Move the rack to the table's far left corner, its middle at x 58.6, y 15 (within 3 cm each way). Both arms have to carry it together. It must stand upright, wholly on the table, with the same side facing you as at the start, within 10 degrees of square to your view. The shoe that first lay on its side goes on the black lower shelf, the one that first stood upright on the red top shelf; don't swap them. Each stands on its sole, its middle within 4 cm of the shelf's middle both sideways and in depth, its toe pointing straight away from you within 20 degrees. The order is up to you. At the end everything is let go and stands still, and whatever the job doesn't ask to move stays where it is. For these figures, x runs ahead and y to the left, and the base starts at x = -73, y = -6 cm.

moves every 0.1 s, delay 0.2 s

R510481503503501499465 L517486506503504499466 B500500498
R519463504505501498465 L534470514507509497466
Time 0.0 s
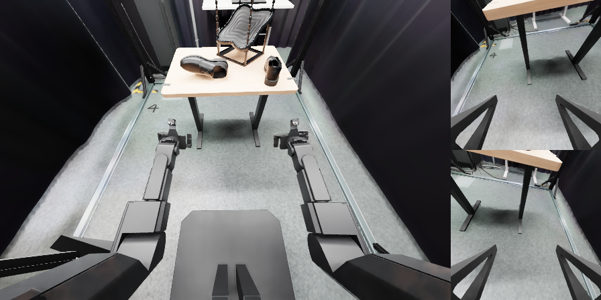C559 R571627354509551586598482500093e578604235 L434628354492554584599513501093e429605237

R528447507508502497479 L546458518510511496479
R533441509509502496500 L550451522512511495500
R529442511509502498500 L551450521511512495500
R526442510510502499500 L548453518508513495500
R526444509510503501500 L545452518508513495500
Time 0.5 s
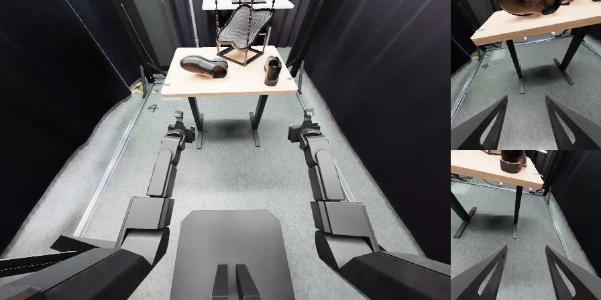C559 R582605356514541590598480494064e583602238 L453612361510543590598509485064e431605243

R527444509510503502500 L545451518508513495500
R527443510510503501500 L547451517507513494500
R527443509510503501500 L547451516507513495500
R527443509510503502500 L546451515507513495500
R527445508510503501500 L545452515507514495500
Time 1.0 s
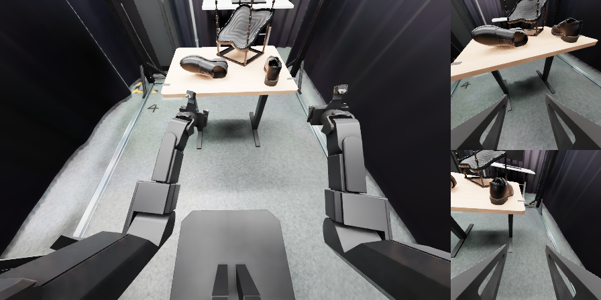C559 R594581361517528594598486487064e589599244 L473592369532532589594504465064e434601256

R526444508511503502500 L544454515506514495500
R526445508510503503500 L543456515505514495500
R525445509511504505500 L543458515503514495500
R526444510512504506500 L543459514502515496500
R526447510511503507500 L542457515502515496500
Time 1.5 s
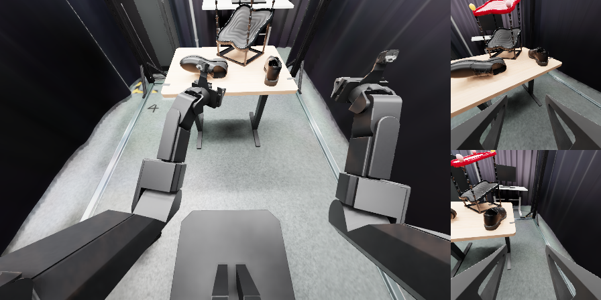C559 R604558365520514597598494481064e593594253 L491572375553521582584500446064e438595271

R528449510511504507500 L541457515502515496500
R521472506506503504500 L527475509501509498500
R508494503 L512493504e499491511
R504507501 L504507499e496499501
R503508501 L504507498
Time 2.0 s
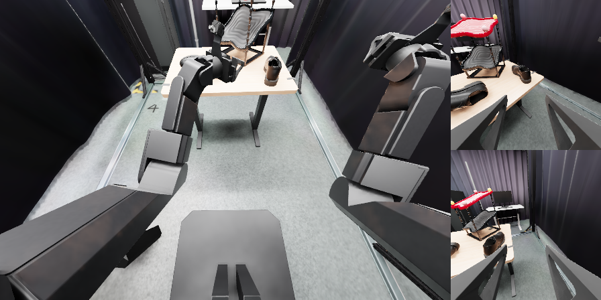C559 R612537368523500597597506477064e594589264 L505554380568514572573499432064e441586285

R503508501 L499506500
R503507500 L499505500
R503506500 L499505500
R503503500 L499504500
R502502500 L499503500
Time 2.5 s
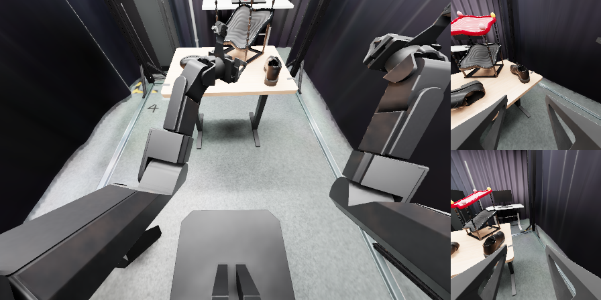C559 R613539368523501597597506477064e594589264 L506555380568515571572498431064e441586285

L500502500
hold
hold
hold
B505501500
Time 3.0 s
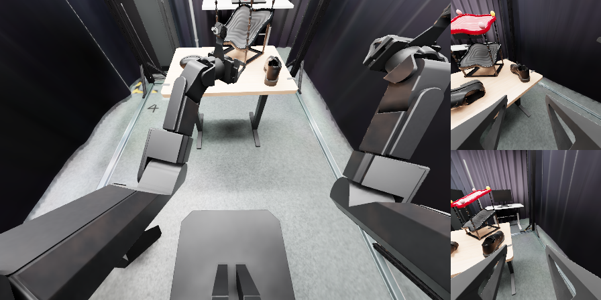C559 R613539368523502597597506477064e594589264 L506556380568515571572498431064e441586286

B510503500
B515504501
B518505501
B520506501
B520506501
B520506501
B520506501
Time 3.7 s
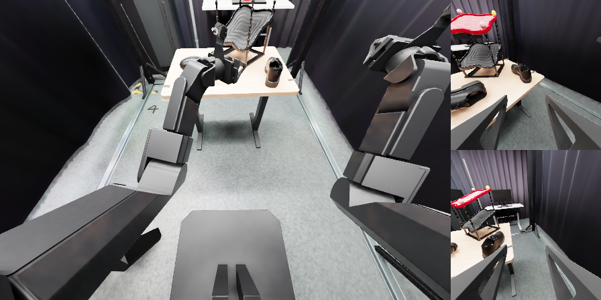C559 R618543366525502597597506475064e598593261 L511560378569515571572498430064e445590285

B519506501
B519506501
B519505501
B519505501
B520505501
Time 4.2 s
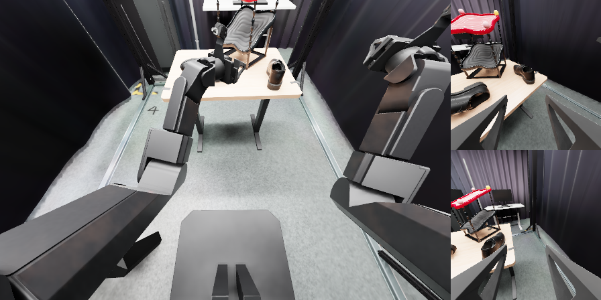C559 R617542368524502597597506476064e597593263 L510559380569515571572498430064e444589286

B520506501
B520506501
B520506501
B520506501
B520506501
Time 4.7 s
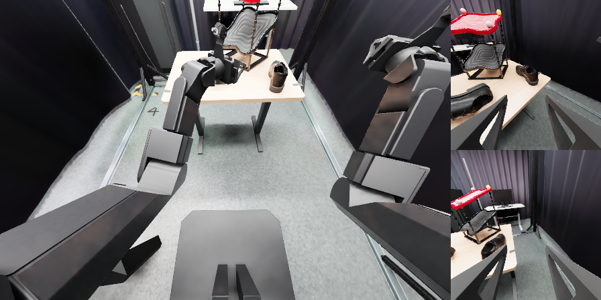C558 R618541368523502597597506477064e600591263 L511558379568515572573498431064e446588284

B520506501
B520506502
B519506502
B519506501
B519506501
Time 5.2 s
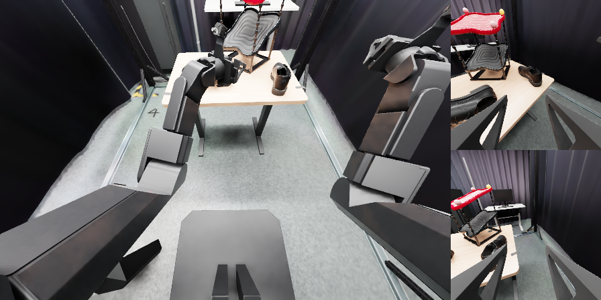C559 R618538366523502597597506477064e599589261 L510555377568515572573498431064e446585282

B519505501
B520505501
B520505501
B520506501
B520506501
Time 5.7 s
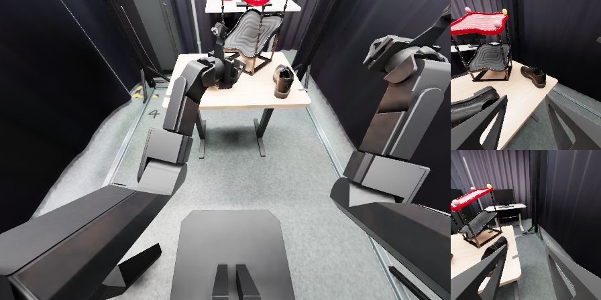C560 R621540367523502597597506477064e602591262 L514558378568515571572498431064e449588284

B520506501
B520506502
B519506502
B519506501
B519506501
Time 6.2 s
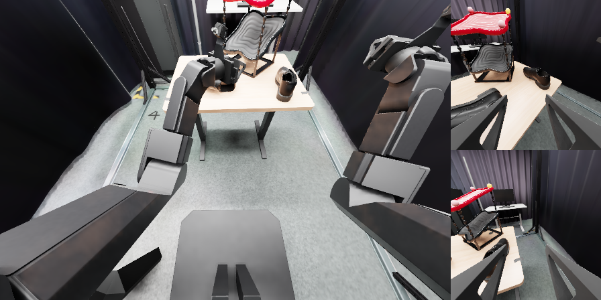C559 R620539367525502597597506475064e600590262 L513557379569515571572498430064e447587286

B520506501
B520506501
B520506501
B520505501
B520505501
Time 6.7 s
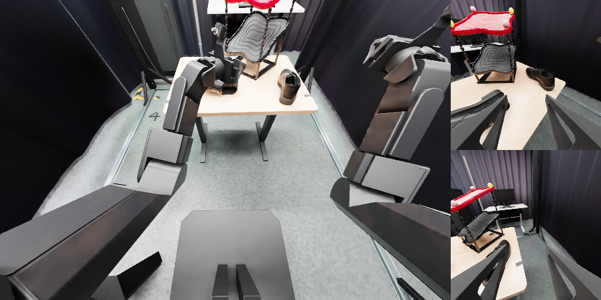C559 R616538366524502597597506476064e597588261 L509555377568515571572498431064e444585283

B520505502
B520506501
B519506501
B519506501
B519506501
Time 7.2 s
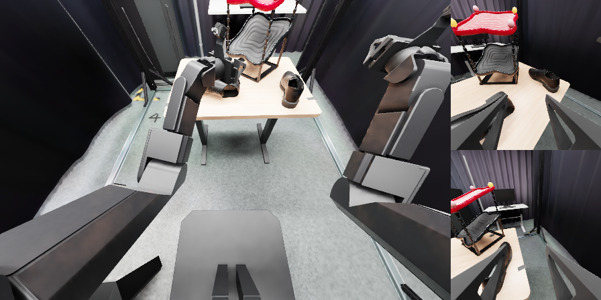C558 R616539373522502597597506477064e599589267 L509556383568515572573498432064e445586288

B519506502
B520506502
B520506502
B520506501
B520506501
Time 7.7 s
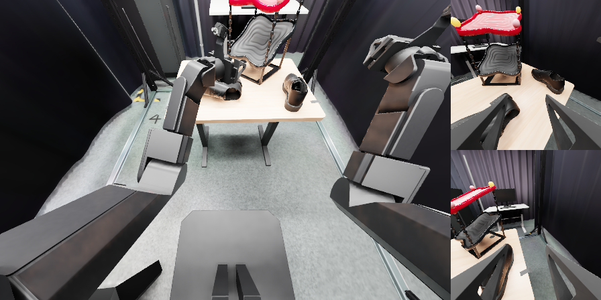C559 R619540369523502597597506477064e600590263 L512557380568515571572498431064e447587285

B520506501
B520505501
B520505501
B520505501
B519506501
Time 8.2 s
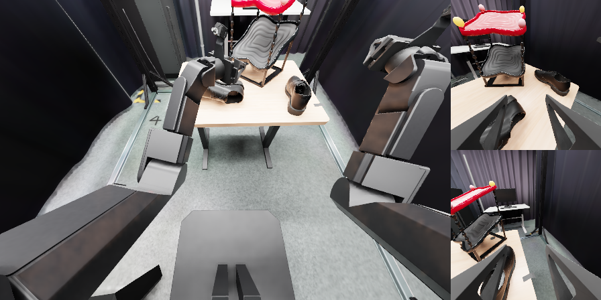C559 R619539365524502597597506476064e599590260 L512557377569515571572498430064e446586283

B519506501
B519506501
B519506501
B520506501
B520506501
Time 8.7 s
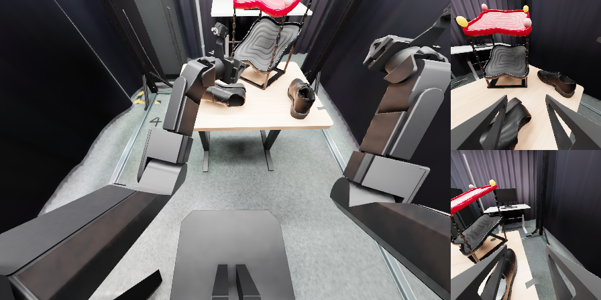C558 R617540367523502597597506477064e599591261 L510558377568515572573498431064e445587283

B520506502
B520506502
B520506501
B520505501
B520505501
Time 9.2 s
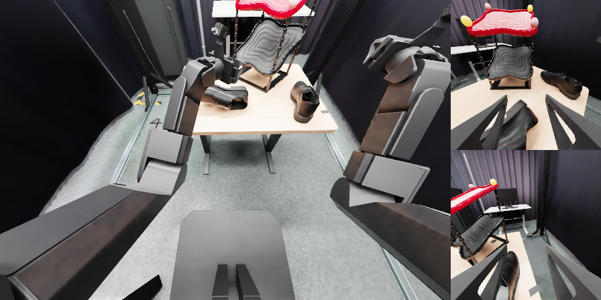C559 R613538370523502597597506477064e595589264 L506556380568515572573498431064e442585285

B519505501
B519506501
B519506501
B520506502
B520506502
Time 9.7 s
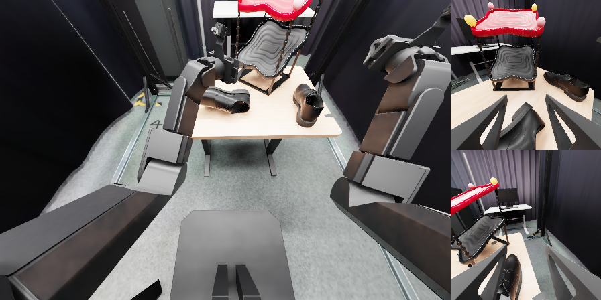C559 R618543365523502597597506477064e599593260 L511560376568515571573498431064e446590282

B520506501
B520506501
B520506501
B520506501
B519506501
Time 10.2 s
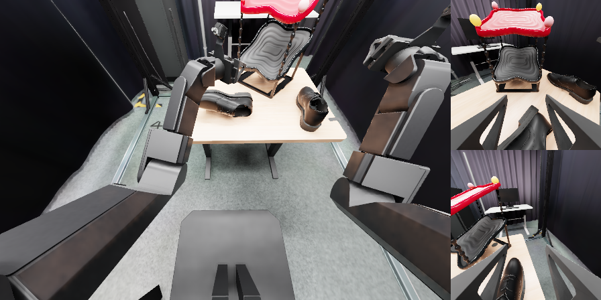C560 R618541366523502597597506477064e600592261 L511559377568515572573498431064e446588282

B519506501
B519505501
B519505502
B520505501
B520506501
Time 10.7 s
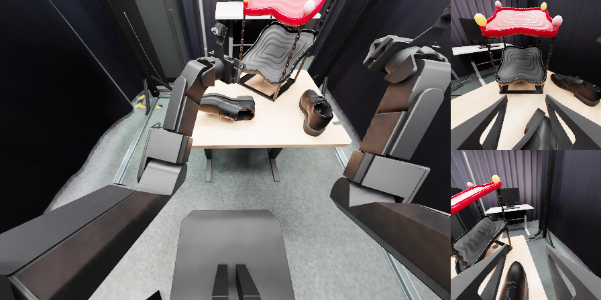C559 R613540372523502597597506477064e596590266 L506557382568515572573498432064e442587287

B520506501
B520506501
B520506501
B520506502
B520506501
